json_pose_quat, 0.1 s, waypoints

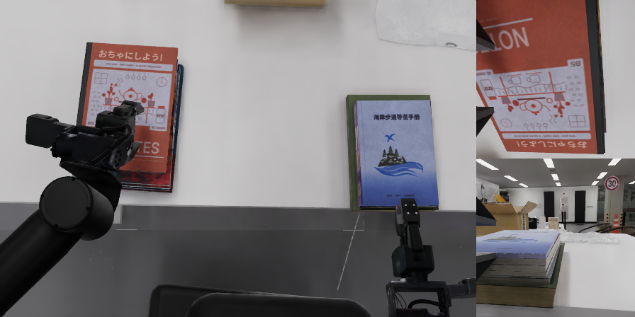R 309 -268 76, 98 10 -17, -17 -2 -98, 29. L 410 247 126, 45 -12 -88, 88 -7 46, 59. Camera 138 31 1152, 22 2 -98, 9 -100 0
{"right": {"position": [0.309, -0.268, 0.076], "rotation": [0.475, -0.568, 0.514, -0.433], "gripper": 0.029}, "left": {"position": [0.410, 0.247, 0.126], "rotation": [0.204, 0.721, 0.649, 0.131], "gripper": 0.059}}

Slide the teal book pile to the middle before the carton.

{"right": {"rotation": [0.476, -0.567, 0.512, -0.435], "gripper": 0.030}, "left": {"position": [0.436, 0.342, 0.120], "rotation": [0.104, 0.712, 0.692, 0.052], "gripper": 0.060}}
